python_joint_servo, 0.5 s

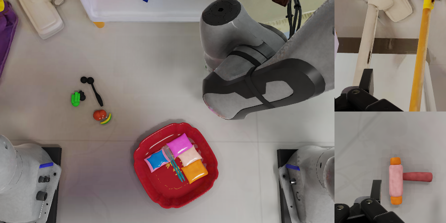R joints 13 2 35 -160 1 143 3, 192 -164 44, -23 -21 -95, -69 73 0, 70. L joints 4 -64 8 -160 3 127 5, 350 446 416, 51 0 -86, -2 100 -2, 89. Camera -13 -4 860, 21 1 -98, 1 -100 -1
right.servo_j([0.226, 0.044, 0.604, -2.786, 0.010, 2.505, 0.046])
right.gripper.move(0.070)
left.servo_j([0.063, -1.110, 0.144, -2.791, 0.055, 2.211, 0.093])
left.gripper.move(0.089)

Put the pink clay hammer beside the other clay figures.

right.servo_j([0.232, 0.129, 0.571, -2.818, -0.106, 2.623, 0.132])
